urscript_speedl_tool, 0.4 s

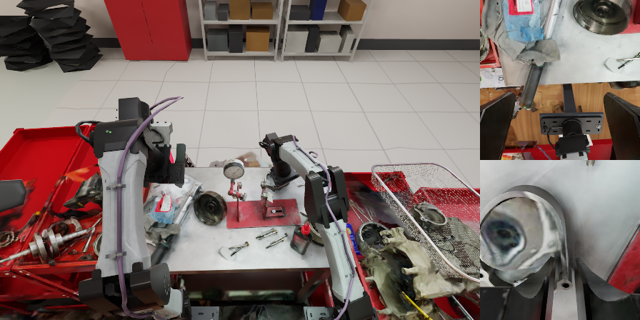R 163 805 560, 31 94 12, 31 2 -95, 19. L -203 519 370, 2 90 44, 100 -1 -2, 87. Camera 829, 0 76 65, 100 0 0

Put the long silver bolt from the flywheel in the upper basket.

speedl(in_tool([0.049, 0.007, -0.118, 0.13, 0.01, 0.03]), a=5) # right
rq_move(200) # right
speedl(in_tool([0.000, 0.000, 0.000, 0.00, 0.00, 0.00]), a=5) # left
rq_move(0) # left
